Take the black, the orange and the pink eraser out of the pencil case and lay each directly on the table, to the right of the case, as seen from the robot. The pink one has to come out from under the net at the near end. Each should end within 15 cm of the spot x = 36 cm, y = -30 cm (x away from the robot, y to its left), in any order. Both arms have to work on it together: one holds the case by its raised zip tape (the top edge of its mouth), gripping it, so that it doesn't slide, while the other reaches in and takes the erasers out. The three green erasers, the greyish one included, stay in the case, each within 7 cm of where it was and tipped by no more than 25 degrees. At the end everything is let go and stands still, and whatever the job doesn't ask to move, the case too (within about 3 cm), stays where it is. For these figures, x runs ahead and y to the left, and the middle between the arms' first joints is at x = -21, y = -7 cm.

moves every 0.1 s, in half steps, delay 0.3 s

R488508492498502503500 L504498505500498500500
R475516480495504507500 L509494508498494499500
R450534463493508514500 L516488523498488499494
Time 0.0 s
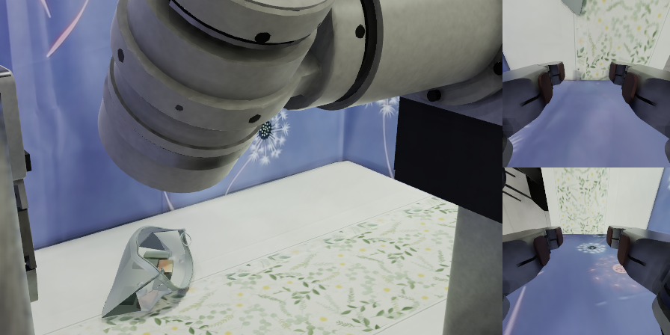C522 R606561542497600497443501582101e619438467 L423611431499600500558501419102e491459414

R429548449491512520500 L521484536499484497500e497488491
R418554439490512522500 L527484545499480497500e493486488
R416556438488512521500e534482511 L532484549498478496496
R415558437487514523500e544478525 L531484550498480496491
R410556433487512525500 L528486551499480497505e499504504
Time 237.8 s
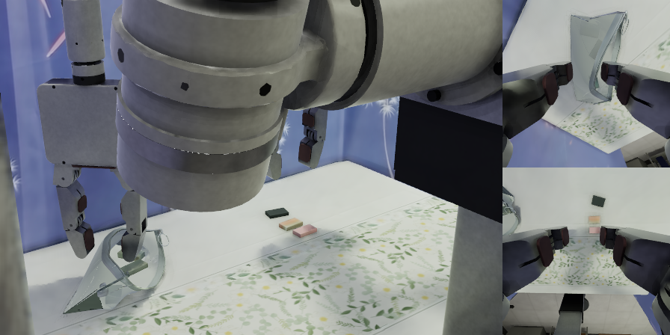C522 R519608524498600504582500558075e600473519 L444630484501600500598499481067e489483430

L522500496498496496495e494494498
L522500496499496494508e492492497
L523500499501496496500
L519498496499496497500
L522498496499496497500
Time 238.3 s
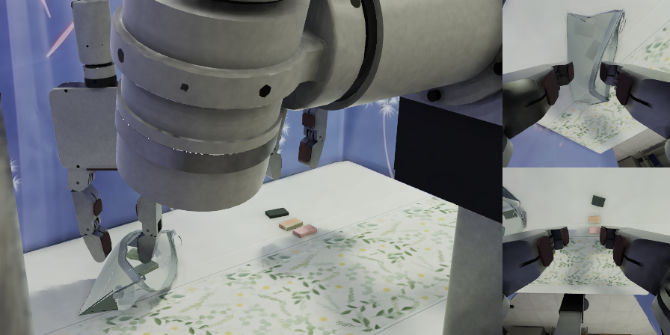C522 R519608524498600504582500558075e600473519 L451631483505600499599495484066e490482429

L521500497501496496500
L519500496501498496495
L518500498499498497500
L516500499499498497511
L508500498e491494496
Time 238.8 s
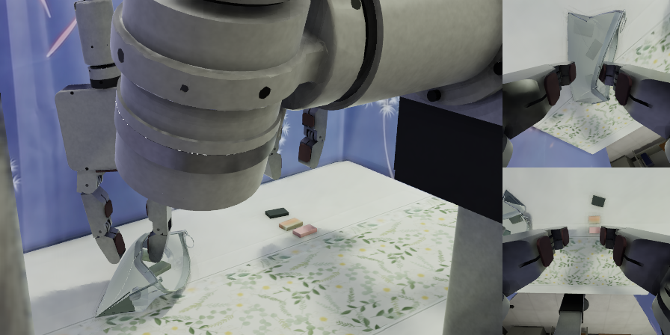C522 R519608524498600504582500558075e600473519 L456630482508600499599492488054e490481429

L503500499500498500505e491494496
L503500499500498500507
hold
hold
L500500500500500500507
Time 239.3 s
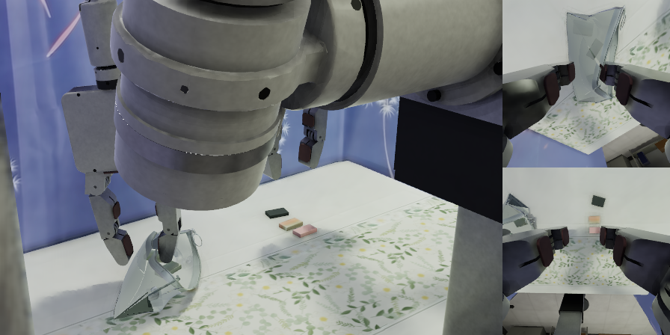C522 R519608524498600504582500558075e600473519 L459630482510599499599490489059e490479428

hold
hold
L500500500500500500505
L500500500500500500506
hold
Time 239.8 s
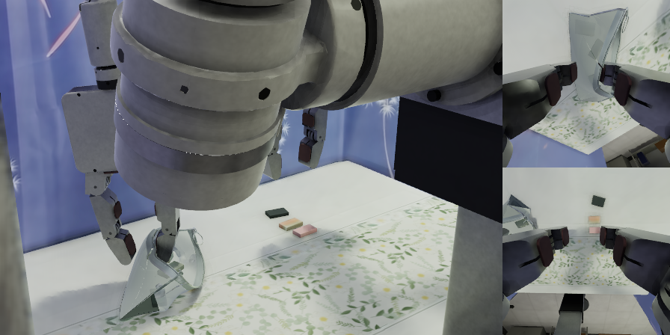C522 R519608524498600504582500558075e600473519 L459630481510599499599490489054e490479428

hold
L500500500500500500509
hold
hold
L500500500500500500507
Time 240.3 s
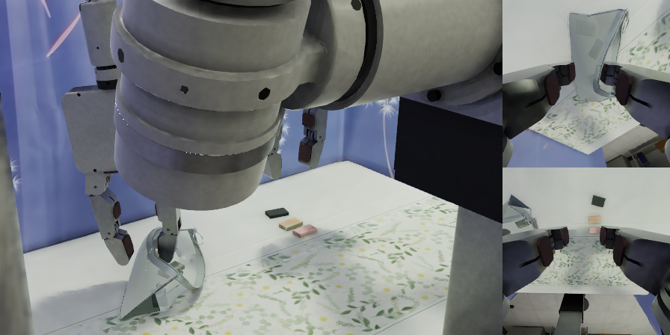C522 R519608524498600504582500558075e600473519 L459630482510599499599490489060e490479428

hold
hold
L500500500500500500505
L500500500500500500506
hold
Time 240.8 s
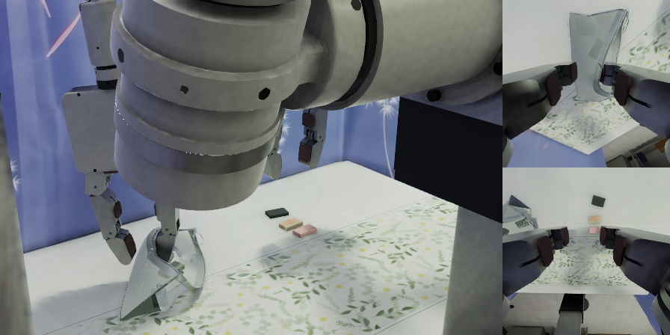C522 R519608524498600504582500558075e600473519 L459630482510599499599490489054e490479428

hold
L500500500500500500509
hold
hold
L500500500500500500508
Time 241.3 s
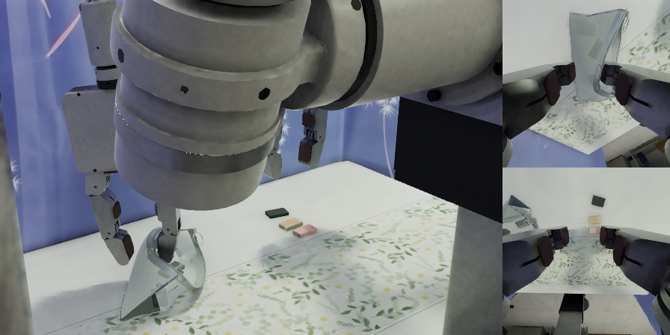C522 R519608524498600504582500558075e600473519 L459630482510599499599490489060e490479428

hold
hold
hold
L500500500500500500506
hold
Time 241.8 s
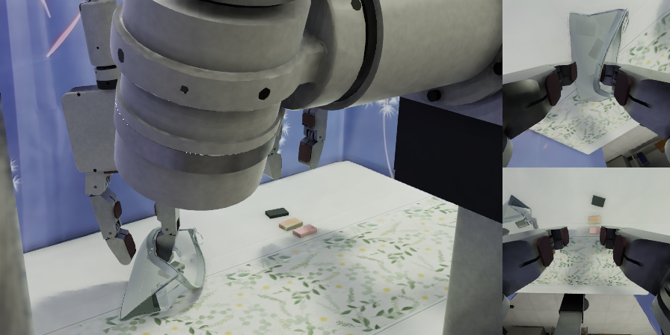C522 R519608524498600504582500558075e600473519 L459630482510599499599490489054e490479428

hold
L500500500500500500509
hold
hold
L500500500498500499507
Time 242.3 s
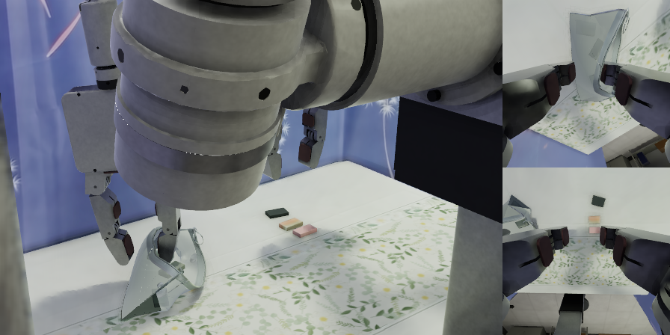C522 R519608524498600504582500558075e600473519 L459630482510599499599490489060e490479428

hold
hold
hold
L500500500500500500506
hold
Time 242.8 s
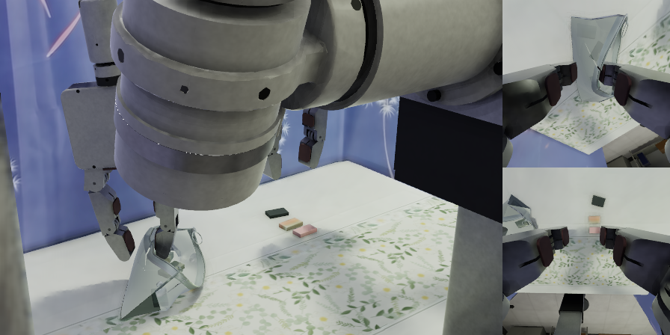C522 R519608524498600504581500558075e600473519 L458630483510600499599490489054e490479428

hold
L500500500500500500509
hold
hold
L500500500500500500508
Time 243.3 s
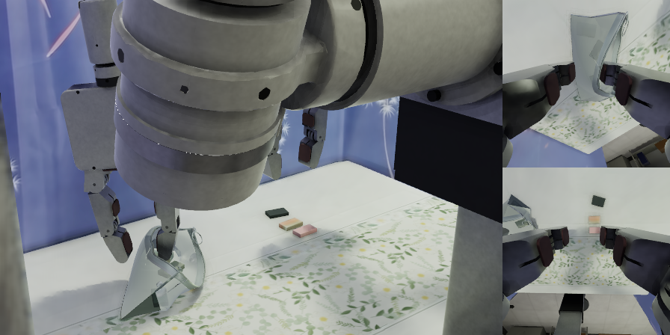C522 R519608524498600504581500558075e600473519 L459630482510599499599490489059e490479428

hold
hold
L500500500500500500506
L501500498500500500505
hold
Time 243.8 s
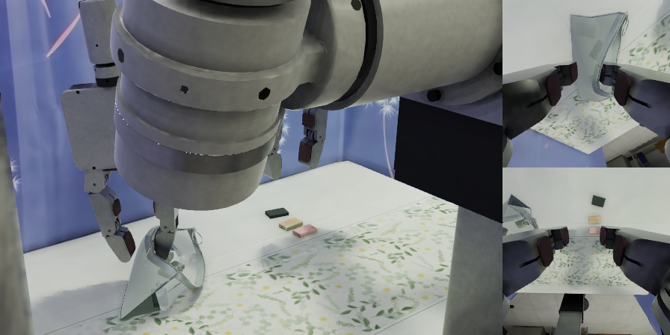C522 R519608524498600504581500558075e600473519 L459630482510599499599490489054e490479428

hold
L499500502500500500508
hold
hold
L501500498500500500505
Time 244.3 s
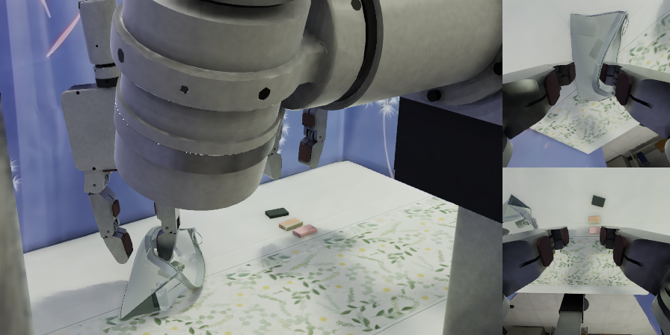C522 R519608524498600504581500558075e600473519 L459630482510599499599490490060e490479428

L500500500500500500506
hold
hold
L500500500500500500508
hold
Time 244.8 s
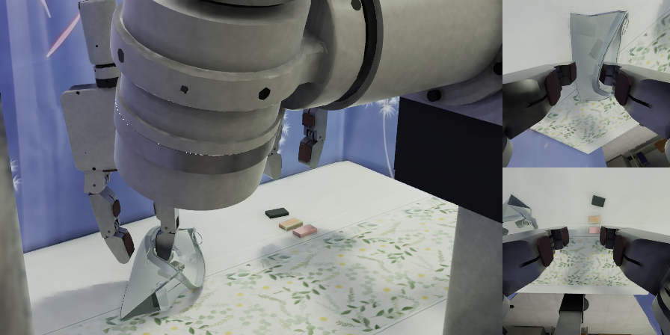C522 R519608524498600504581500558075e600473519 L459630482510599499599490490054e490479428

hold
L500500500500500500509
hold
hold
L500500500500500500507
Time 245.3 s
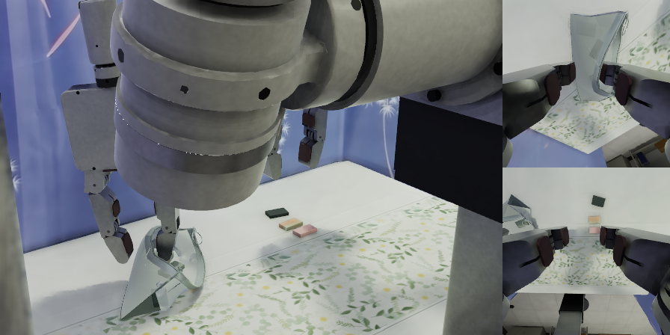C522 R519608524498600504581500558075e600473519 L459630482510599499599490490060e490479428

hold
hold
L500500500500500500505
L500500500500500500507
hold
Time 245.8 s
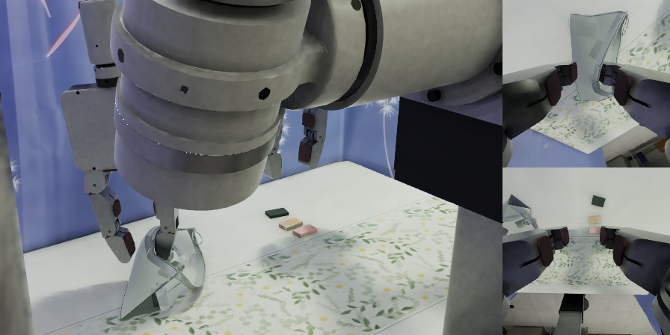C522 R519608524498600504581500558075e600473519 L459630482510599499599490490054e490479428

hold
L500500500500500500508
hold
hold
L500500500500500500507
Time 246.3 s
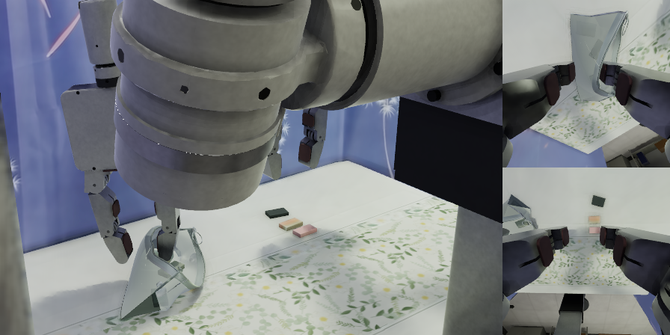C522 R519608524498600504581500558075e600473519 L459630482510599499599490490060e490479428

hold
hold
hold
L500500500500500500508
hold
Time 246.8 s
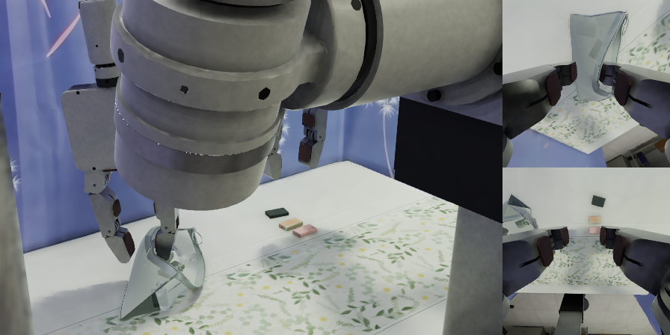C522 R519608524498600504581500558075e600473519 L459630482510599499599490490054e490479428

hold
L500500500500500500509
hold
hold
L500500500500500500507
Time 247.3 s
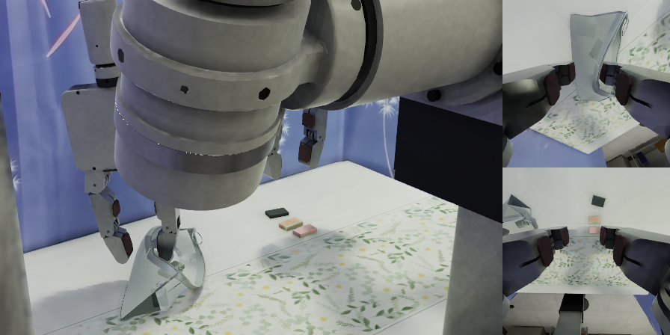C522 R519608524498600504581500558075e600473519 L459630482510599499599490490060e490479428

hold
hold
L500500500500500500506
L500500500500500500506
hold
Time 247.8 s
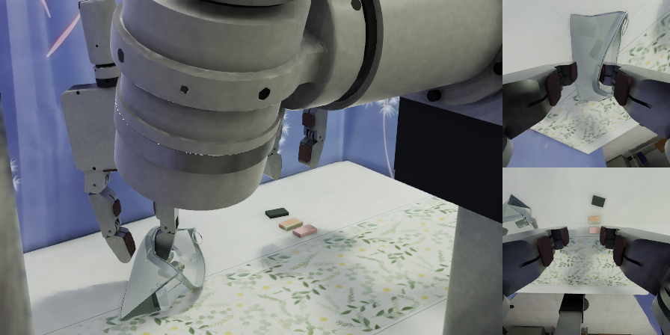C522 R519608524498600504581500558075e600473519 L459630482510599499599490490054e490479428

hold
L500500500500500500508
hold
hold
L500500500500500500508
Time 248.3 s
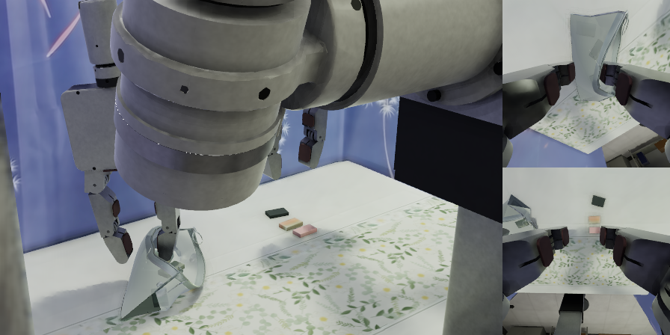C522 R519608524498600504581500558075e600473519 L459630482510599499599490490060e490479428

hold
hold
L500500500500500500506
hold
hold
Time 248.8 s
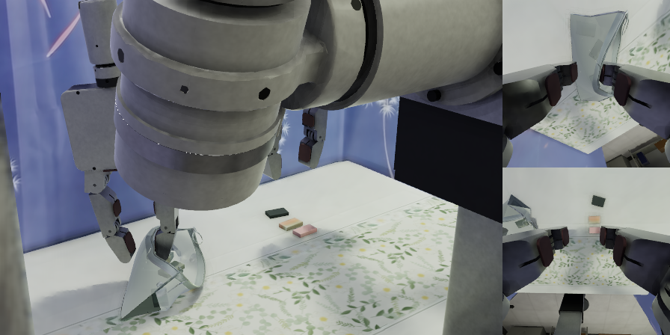C522 R519608524498600504581500558075e600473519 L459630482510599499599490490055e490479428

hold
L500500500500500500507
hold
L500498500500500500522
L500498500500500500529
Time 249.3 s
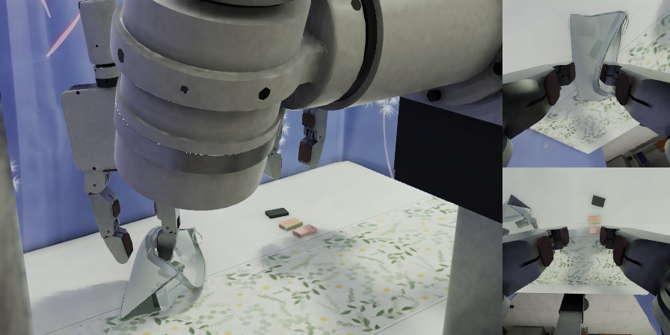C522 R519608524498600504581500558075e600473519 L459630482510599499599490490059e490479428

L500494500500500500527
L500492500500500500520
L499482502500500500507
L497472501
L497480501
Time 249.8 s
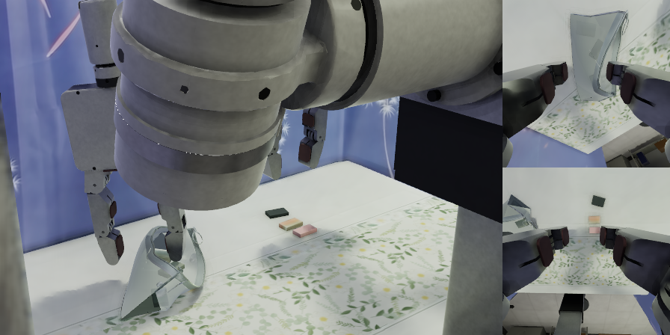C522 R519608524498600504581500558075e600473519 L459630482510599499599490490096e490479428

L500494500500500500507
hold
hold
L500498500500500500507
hold
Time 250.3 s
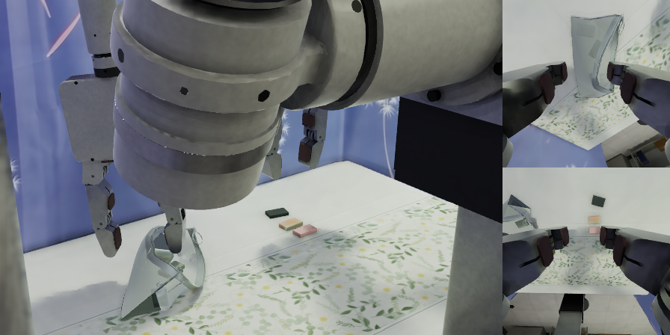C522 R519608524498600504581500558075e600473519 L458626482510599499599490489095e490478428

hold
L500500500500500500507
hold
hold
L500500500500500500506
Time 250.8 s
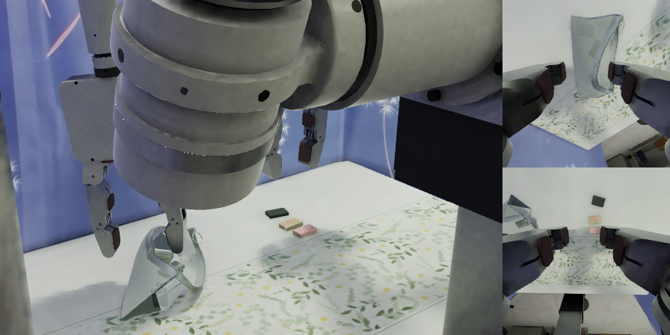C522 R519608524498600504581500558075e600473519 L458626482510599498599490489098e490478428

hold
hold
L499500502500500500506
hold
hold
